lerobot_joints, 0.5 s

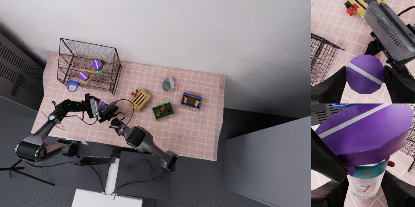R joints 64 124 -58 22 -42 -13, 267 163 61, 58 70 -41, 77 -64 0, 48. L joints -6 74 -38 -46 42 96, 260 166 141, 35 -45 -82, -92 -35 -19, 59. Camera -6 -209 1212, 29 4 -96, 14 -99 1
{"right_j1.pos": 64.2, "right_j2.pos": 124.4, "right_j3.pos": -57.5, "right_j4.pos": 22.1, "right_j5.pos": -42.1, "right_j6.pos": -12.6, "right_grip.pos": 48, "left_j1.pos": -6.4, "left_j2.pos": 73.7, "left_j3.pos": -37.8, "left_j4.pos": -45.6, "left_j5.pos": 41.6, "left_j6.pos": 95.7, "left_grip.pos": 59}

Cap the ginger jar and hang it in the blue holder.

{"right_j1.pos": 64.1, "right_j2.pos": 124.4, "right_j3.pos": -57.5, "right_j4.pos": 21.9, "right_j5.pos": -42.3, "right_j6.pos": -12.6, "right_grip.pos": 3, "left_j1.pos": -6.6, "left_j2.pos": 80.8, "left_j3.pos": -42.4, "left_j4.pos": -42.1, "left_j5.pos": 44.6, "left_j6.pos": 91.3, "left_grip.pos": 18}
